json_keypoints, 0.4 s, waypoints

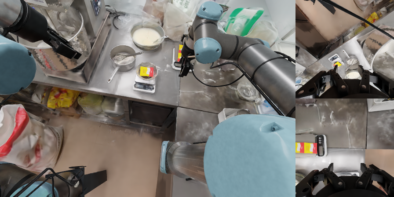R 452 -309 169, 1 0 -100, -95 32 -1, 87. L 433 151 371, 25 -36 -90, 82 57 0, 68. Camera 57 -2 740, 40 -16 -90, -18 -98 10
{"right": {"points": [451.2, -308.6, 289.2, 502.7, -325.9, 169.5, 400.9, -291.5, 169.0]}, "left": {"points": [402.9, 194.6, 478.7, 469.3, 176.3, 370.9, 397.0, 125.6, 371.2]}}

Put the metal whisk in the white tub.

{"right": {"points": [577.1, -178.4, 291.0, 628.4, -196.7, 171.3, 527.2, -160.1, 170.7]}, "left": {"points": [402.7, 194.8, 479.4, 469.0, 176.8, 371.6, 396.7, 126.0, 371.8]}}
